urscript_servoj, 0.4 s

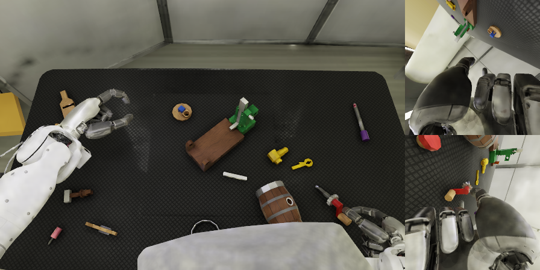R joints 112 -105 -61 130 -32 -46 -28, 306 -323 57, 56 55 -62, -8 78 62, 34, tips -42 -76 200, -38 -115 199, -18 -77 99, 1 -78 93, 19 -85 82. L joints 37 -56 43 77 -75 -2 13, 545 252 149, 29 -82 -49, 95 32 2, 34, tips -48 77 197, -46 118 198, -21 74 101, -1 77 95, 18 83 84. Camera 176 52 786, 42 0 -91, 1 -100 0
servoj([1.9505, -1.8256, -1.0677, 2.2620, -0.5576, -0.8020, -0.4829]) # right
rq_move(164) # right
set_thumb([-0.042, -0.076, 0.200]) # right
set_index([-0.038, -0.115, 0.199]) # right
set_middle([-0.018, -0.077, 0.099]) # right
set_ring([0.001, -0.078, 0.093]) # right
set_little([0.019, -0.085, 0.082]) # right
servoj([0.6470, -0.9739, 0.7479, 1.3501, -1.3070, -0.0296, 0.2298]) # left
rq_move(165) # left
set_thumb([-0.048, 0.077, 0.197]) # left
set_index([-0.046, 0.118, 0.198]) # left
set_middle([-0.021, 0.074, 0.101]) # left
set_ring([-0.001, 0.077, 0.095]) # left
set_little([0.018, 0.083, 0.084]) # left

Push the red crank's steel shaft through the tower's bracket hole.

servoj([1.9819, -1.7903, -1.1075, 2.2516, -0.5298, -0.8248, -0.4644]) # right
rq_move(157) # right
set_thumb([-0.042, -0.076, 0.199]) # right
rq_move(158) # left
